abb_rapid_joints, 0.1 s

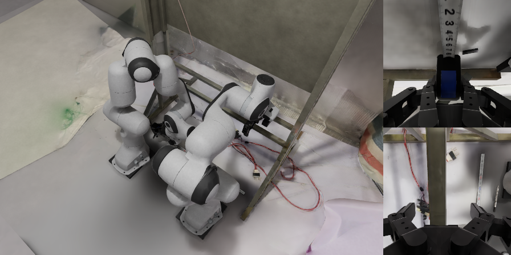R joints 0 -43 1 -153 1 111 45, 330 -245 327, 3 1 -100, -100 0 -3, 85. L joints 3 9 -42 -169 52 117 -44, 176 260 56, 0 82 -57, -100 1 1, 31. Camera -428 -495 1383, 45 36 -82, 63 -78 0
T_ROB_R: MoveAbsJ [-0.1,-43.3,0.9,-152.9,0.9,111.5,45.2], vmax, fine, tool0;
T_ROB_R: g_MoveTo 84.9;
T_ROB_L: MoveAbsJ [3.2,8.7,-41.9,-168.9,51.7,117.3,-43.9], vmax, fine, tool0;
T_ROB_L: g_MoveTo 31.2;

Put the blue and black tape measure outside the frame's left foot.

T_ROB_L: MoveAbsJ [3.1,-3.8,-44.6,-172.4,42.7,119.5,-33.9], vmax, fine, tool0;
T_ROB_L: g_MoveTo 0.8;
